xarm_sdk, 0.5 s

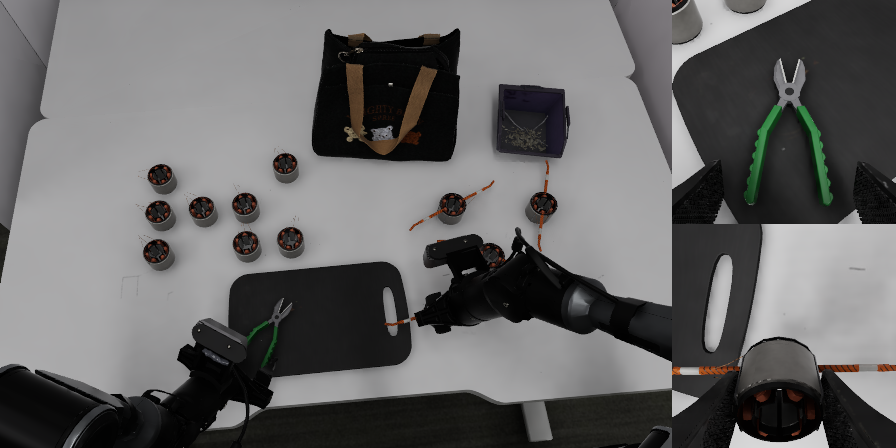R 243 -114 72, 18 22 -96, 25 -95 -17, 46. L 210 184 41, 58 -38 -72, -54 -84 0, 72. Camera -3 56 897, 44 -2 -90, -7 -100 -1
right.set_servo_cartesian([243.0, -113.6, 72.3, -170.0, -13.0, 12.4])
right.set_gripper_position(386)
left.set_servo_cartesian([209.6, 183.8, 41.2, 179.9, -43.6, -32.9])
left.set_gripper_position(611)

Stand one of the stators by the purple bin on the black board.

right.set_servo_cartesian([264.7, -53.3, 85.6, -167.6, -37.1, 25.9])
right.set_gripper_position(4)
left.set_servo_cartesian([209.6, 183.8, 41.2, 179.9, -43.6, -33.0])
left.set_gripper_position(609)
